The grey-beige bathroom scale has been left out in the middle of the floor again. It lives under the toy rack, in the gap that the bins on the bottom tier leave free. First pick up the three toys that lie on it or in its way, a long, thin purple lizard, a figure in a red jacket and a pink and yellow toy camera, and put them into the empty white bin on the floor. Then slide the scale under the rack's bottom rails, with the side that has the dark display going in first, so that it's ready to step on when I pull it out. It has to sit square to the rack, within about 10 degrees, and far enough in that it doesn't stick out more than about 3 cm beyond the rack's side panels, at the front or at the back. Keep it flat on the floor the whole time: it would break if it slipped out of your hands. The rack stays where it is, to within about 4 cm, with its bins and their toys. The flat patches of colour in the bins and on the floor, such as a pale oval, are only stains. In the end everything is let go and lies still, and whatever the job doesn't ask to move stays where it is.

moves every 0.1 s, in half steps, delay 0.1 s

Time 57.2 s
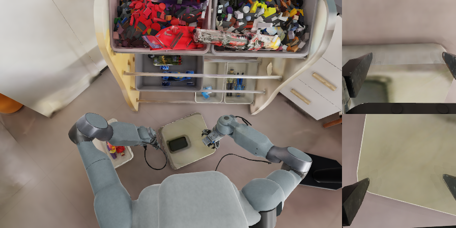C573 R559842303482597487439500579093e631728259 L482851307522597509464499593087e421699290

R512492502500506500500 L516550468
R512492502500506500500 L514550472500498500500
R512490502500506500500 L519528490
R510490501500506500500 L524510505
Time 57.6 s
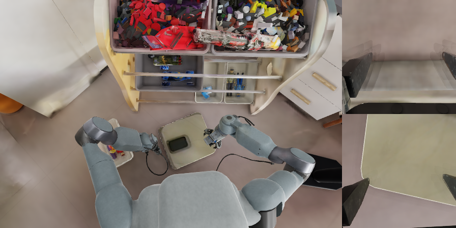C573 R562841303482597487442500582093e633726258 L484860300522597509463500593087e424706289

R512492502500506500500 L522496519
R512492500500506500500 L514492516
R514492500500506500500 L508492513
R512492502500506500500 L512490516
